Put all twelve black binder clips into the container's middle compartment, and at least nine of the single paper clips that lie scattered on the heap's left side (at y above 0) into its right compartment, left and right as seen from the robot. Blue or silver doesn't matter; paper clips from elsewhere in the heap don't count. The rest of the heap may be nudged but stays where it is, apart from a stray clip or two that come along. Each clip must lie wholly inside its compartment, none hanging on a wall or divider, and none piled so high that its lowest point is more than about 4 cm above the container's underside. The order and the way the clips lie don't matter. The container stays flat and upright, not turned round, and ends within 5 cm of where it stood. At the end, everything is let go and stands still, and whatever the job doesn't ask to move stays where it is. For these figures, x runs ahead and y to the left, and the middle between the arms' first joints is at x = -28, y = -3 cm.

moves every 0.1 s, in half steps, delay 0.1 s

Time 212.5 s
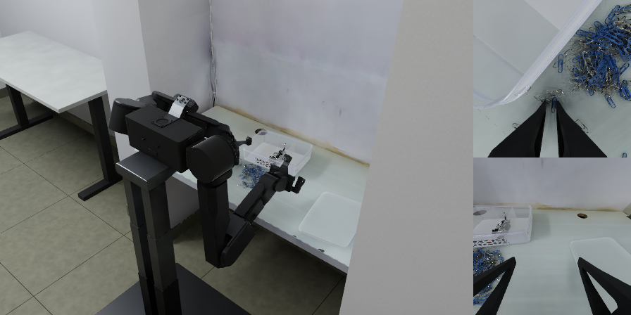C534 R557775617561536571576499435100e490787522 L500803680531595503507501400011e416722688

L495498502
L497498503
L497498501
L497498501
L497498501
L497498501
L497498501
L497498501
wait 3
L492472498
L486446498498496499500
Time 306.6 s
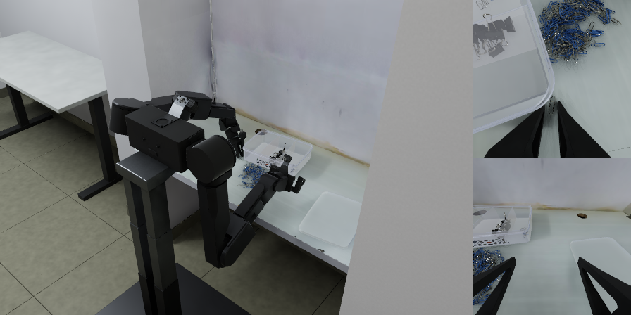C534 R557775617561536571576499435100e490787522 L504803692534582454419501441016e442718681

L500498500498500499495
hold
L498502504
L498502504
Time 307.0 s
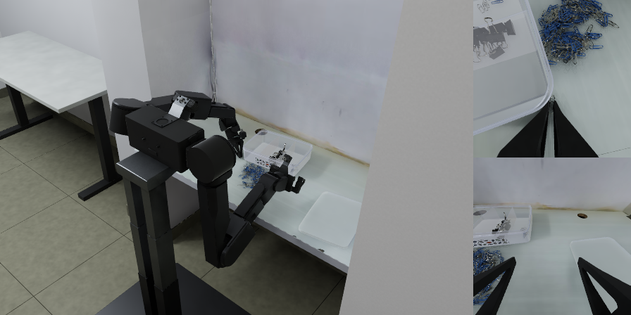C534 R557775617561536571576499435100e490787522 L504802691535581453419501441007e442718681

L497502505
L497502505
L497502507
L497502505
L497502507
L497502505
L497502507
L497502505
L497502507
L497502505
L497502507
L497502505
L497502507
L497502505
L497502507
L497502505
L497502507
L497502505
L497502507
L497502505
L497502505
L497502505
L497502505
L497502505
L497502505
L491488511
L487472514
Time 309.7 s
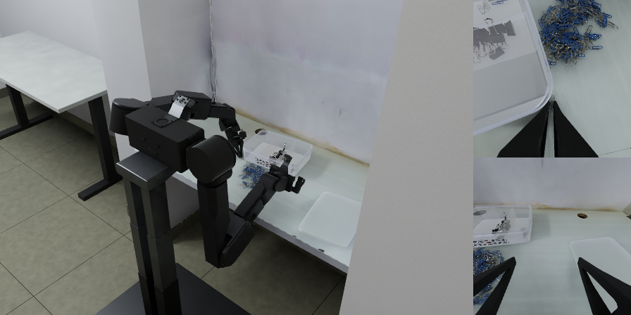C534 R557775617561536571576499435100e490787522 L504802691535581452419500442007e442718681

L482452520
L484436526
L493416525
L496410518
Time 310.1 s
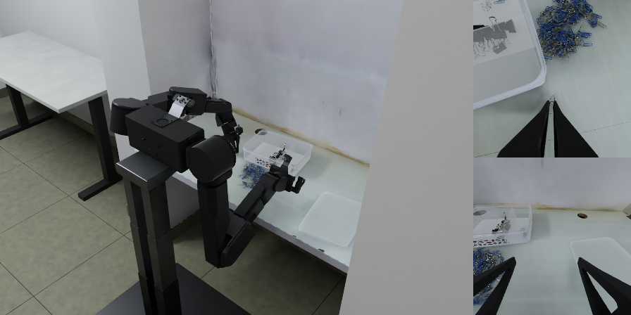C534 R557775617561536571576499435100e490787522 L500798694533582453419499441007e436715684

L502402510
L508396506
L511430505e490450507
L509468504e501466503
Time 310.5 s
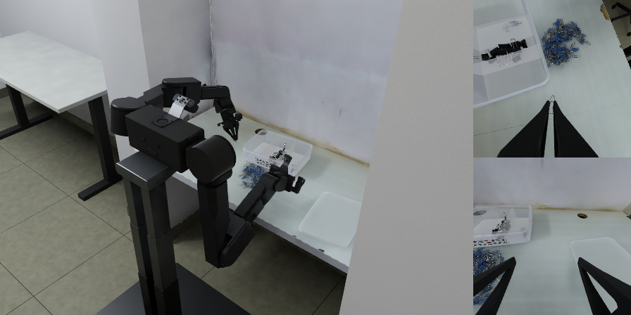C534 R557775617561536571576499435100e490787522 L500778695535581452420499441007e430706688

L489502506505502504500
L493504501
L496502500
L496502500
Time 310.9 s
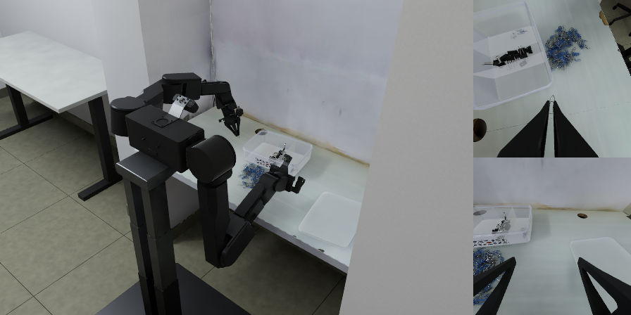C534 R557775617561536571576499435100e490787522 L501775696535581453419501441007e430702688

L495502502
L496502500
L495504502
L495502502
L495502502
L495504502
L495502502
L495504502
L495502502
L495504502
L495502502
L495504502
L495502502
L495502502
L495502502
L495502502
L495502502
L495504502
L495502502
L524502491507492503500
L550502481514482504500
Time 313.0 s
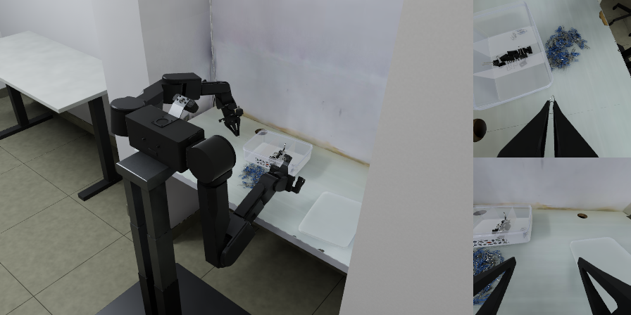C534 R557775617561536571576499435100e490787522 L501775696535582455420501440007e430702688

L564500472513482500500
L566500462513486501500
L571500456511486501500e529498489
L572500454513488500500
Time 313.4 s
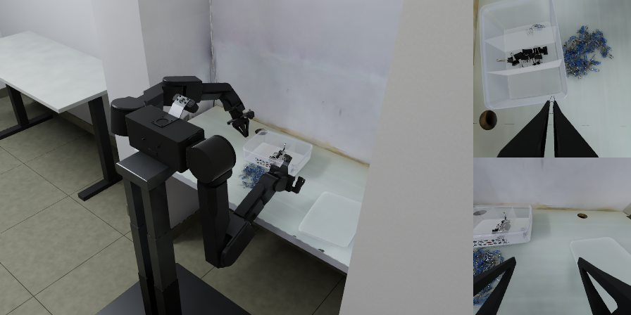C534 R557775617561536571576499435100e490787522 L513775694541587470432507427007e431704687

L564502457514488502500
L569494455510486498500
L571494456512486497500
L573496452511486496500
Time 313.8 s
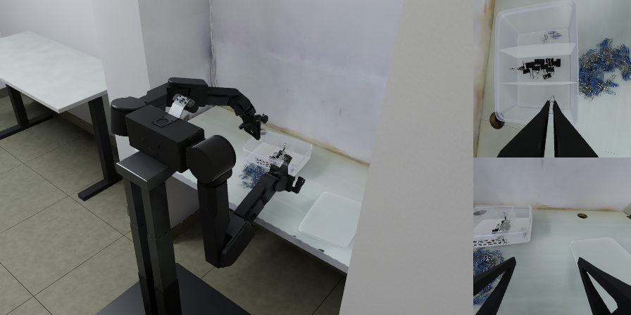C534 R557775617561536571576499435100e490787522 L527776689543589487444515418007e437705685

L572500449509486495500
L571498451509484495500
L571496451510486493500
L575496453510486493500
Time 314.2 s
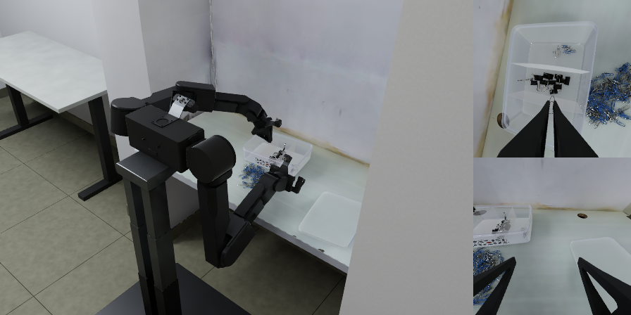C534 R557775617561536571576499435100e490787522 L540776683546589502458524413007e446707681

L571498456511484494500
L573506461512484492500
L568516472510482492500
L553518485509484495500
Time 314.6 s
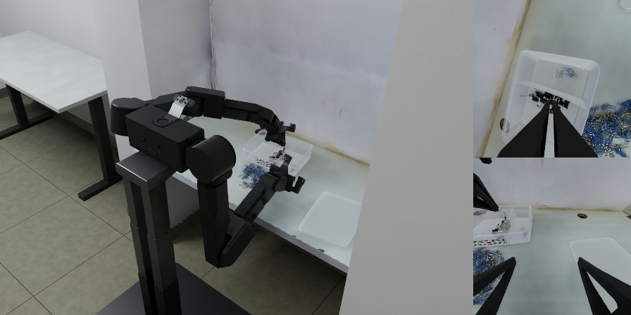C534 R557775617561536571576499435100e490787522 L554776675550585515470533410007e456710673

L535538492504492500500
L526548505503494499500
L516556514504494502500
L508542510504496502500
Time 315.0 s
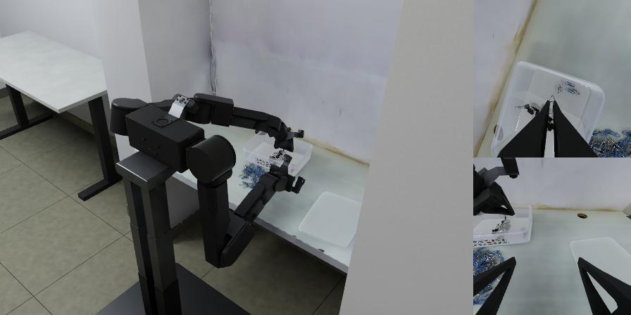C534 R557775617561536571576499435100e490787522 L562782672551584519476535409007e464714665

L509528509
L509524509
L506526507
L505526504
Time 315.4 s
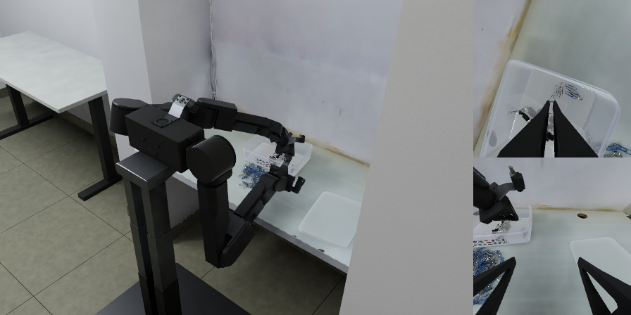C534 R557775617561536571576499435100e490787522 L564788673552583520477535409007e468717661

L505520504
L504516506
L505516504
L505518504
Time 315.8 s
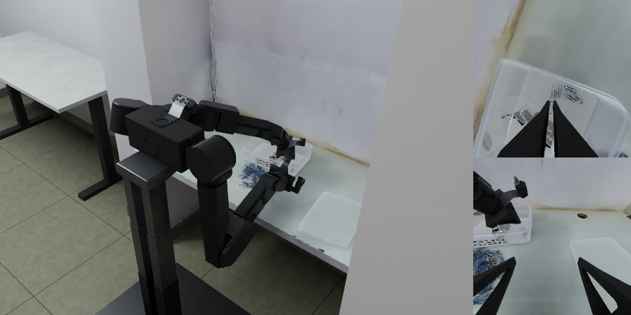C534 R557775617561536571576499435100e490787522 L565791673551584520477535409007e470718659

L503514503
L501508503
L499502506
L502502505
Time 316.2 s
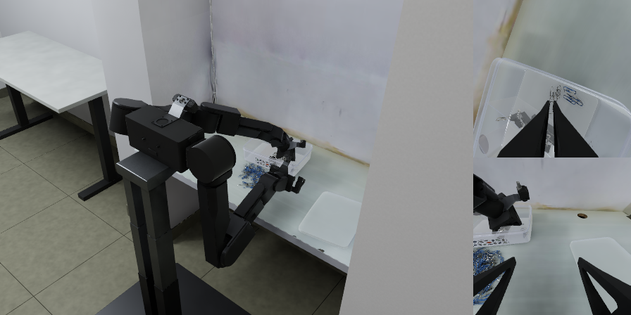C534 R557775617561536571576499435100e490787522 L565793672551584520477535409007e471719657

L500502504
L500500504
hold
hold
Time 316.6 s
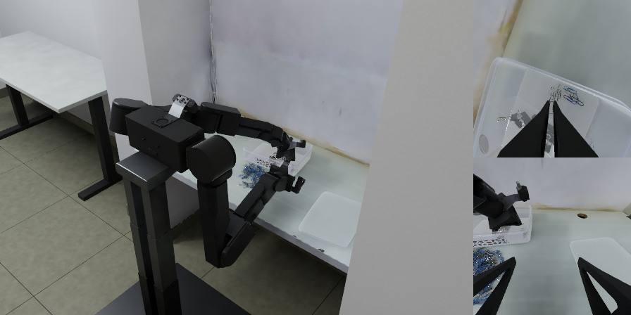C534 R557775617561536571576499435100e490787522 L565793673551584520477535409007e471719657

L504500502504500502508
L504500500504500502508
L498472499501500503505
L488444501
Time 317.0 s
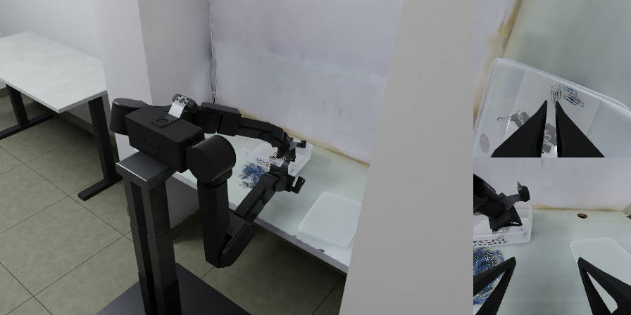C534 R557775617561536571576499435100e490787522 L565794672549584521477536410013e471718657

L484418501498502499500
L485398509498502499500
L477406494
L466420478496504498500
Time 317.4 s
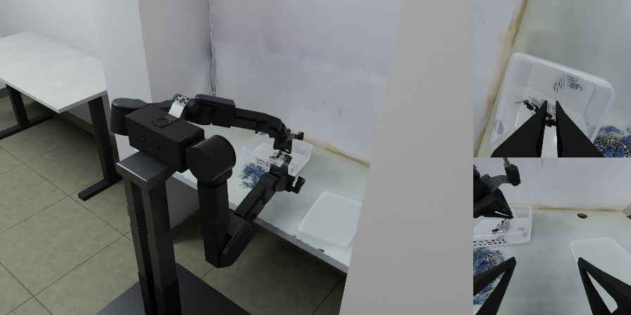C534 R557775617561536571576499435100e490787522 L560781674545586522476535409014e464714666

L462448472496506500500
L472468480
L480476482
L484478486
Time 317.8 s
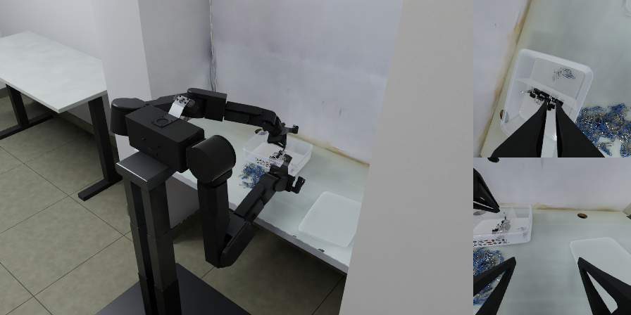C534 R557775617561536571576499435100e490787522 L552774671545587520475534409014e457711673

L488480492
L489482495
L488482497
L488482497
